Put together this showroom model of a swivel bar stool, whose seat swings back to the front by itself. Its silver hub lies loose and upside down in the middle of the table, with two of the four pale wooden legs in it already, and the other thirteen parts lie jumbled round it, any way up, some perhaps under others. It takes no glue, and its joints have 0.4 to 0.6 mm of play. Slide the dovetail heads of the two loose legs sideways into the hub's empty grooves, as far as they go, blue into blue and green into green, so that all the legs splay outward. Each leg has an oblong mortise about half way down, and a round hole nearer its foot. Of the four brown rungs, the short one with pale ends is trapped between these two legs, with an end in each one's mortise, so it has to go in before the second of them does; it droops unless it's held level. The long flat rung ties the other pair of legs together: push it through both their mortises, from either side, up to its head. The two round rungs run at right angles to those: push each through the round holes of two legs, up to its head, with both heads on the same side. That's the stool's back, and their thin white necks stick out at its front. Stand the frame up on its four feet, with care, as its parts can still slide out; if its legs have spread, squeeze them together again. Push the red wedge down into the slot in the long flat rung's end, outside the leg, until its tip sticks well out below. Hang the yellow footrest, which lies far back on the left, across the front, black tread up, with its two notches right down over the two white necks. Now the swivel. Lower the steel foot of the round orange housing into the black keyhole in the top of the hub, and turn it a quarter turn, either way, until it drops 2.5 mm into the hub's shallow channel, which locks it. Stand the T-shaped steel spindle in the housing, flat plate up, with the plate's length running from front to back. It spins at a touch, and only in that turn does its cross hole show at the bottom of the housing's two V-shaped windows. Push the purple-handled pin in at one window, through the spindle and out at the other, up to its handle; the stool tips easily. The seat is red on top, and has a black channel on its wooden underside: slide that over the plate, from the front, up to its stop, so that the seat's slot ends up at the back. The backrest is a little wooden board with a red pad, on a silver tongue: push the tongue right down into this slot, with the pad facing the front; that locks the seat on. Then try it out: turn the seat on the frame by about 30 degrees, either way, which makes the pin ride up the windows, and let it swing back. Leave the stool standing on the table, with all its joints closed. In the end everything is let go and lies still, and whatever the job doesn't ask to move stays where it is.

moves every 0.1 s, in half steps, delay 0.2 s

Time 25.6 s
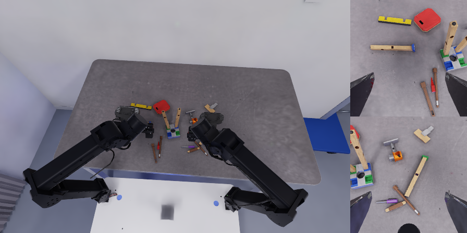C560 R533688338505576564600500492088 L458686343504579561600499496088

hold
hold
R512500501 L526512509502506500488
R522500501 L553522520504510500488
R524500499 L565528525506512498493
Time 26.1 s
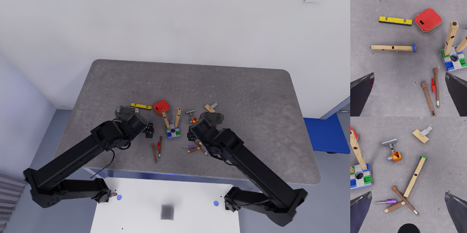C560 R533688338506576564600499491088 L459686343503579561600499496085

R522502499 L565528525508512498487
R522504499 L567530523508512498488
R520502499 L565530521508512498494
R518502497 L565532517508512498487
R520502497 L567534515508512498488
